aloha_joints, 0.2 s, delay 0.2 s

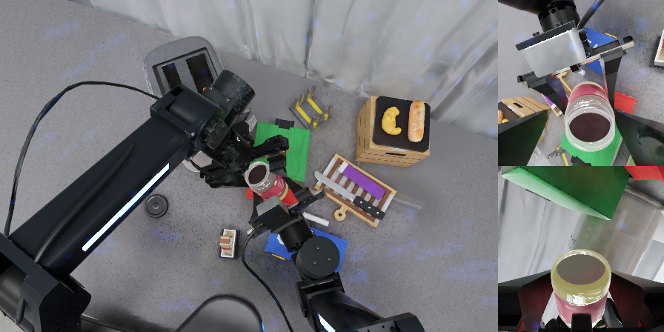R joints 28 118 35 76 -12 -25, 392 4 156, 74 65 -15, -65 66 -37, 57. L joints -20 119 102 -62 33 -42, 383 13 203, -7 -57 -82, -35 78 -52, 78. Camera 245 5 797, 25 7 -97, 27 -96 0
[-0.343, 2.080, 1.787, -1.089, 0.584, -0.725, 0.94, 0.496, 2.059, 0.602, 1.328, -0.211, -0.439, 0.68]

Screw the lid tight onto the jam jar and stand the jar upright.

[-0.268, 2.046, 1.904, -1.292, 0.558, -0.647, 0.98, 0.493, 2.057, 0.603, 1.366, -0.163, -0.443, 0.61]
